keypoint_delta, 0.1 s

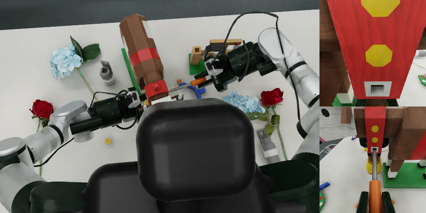R 130 982 302, -83 49 -28, -32 0 95, 18. L -26 1033 250, 94 17 30, 31 -1 -95, 22. Camera 1192, 0 98 22, 100 0 0

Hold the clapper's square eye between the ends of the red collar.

R500500500494500517506500483 L500486500492500521506500480
